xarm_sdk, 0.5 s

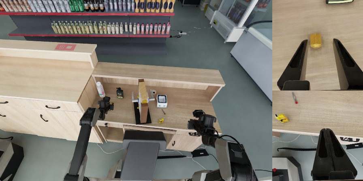R 332 -356 257, 77 1 -64, 2 -100 1, 0. L 605 254 49, 85 -19 -50, -22 -98 -1, 34. Camera -59 5 1013, 65 1 -76, 1 -100 0
right.set_servo_cartesian([332.0, -355.6, 257.1, 179.3, -50.4, 1.9])
right.set_gripper_position(0)
left.set_servo_cartesian([604.5, 253.7, 49.2, -179.4, -60.2, -13.2])
left.set_gripper_position(275)

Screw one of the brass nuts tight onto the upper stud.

right.set_servo_cartesian([332.0, -355.7, 257.2, 179.4, -50.4, 1.9])
left.set_servo_cartesian([603.5, 258.0, 45.9, -178.9, -59.4, -13.3])
left.set_gripper_position(281)
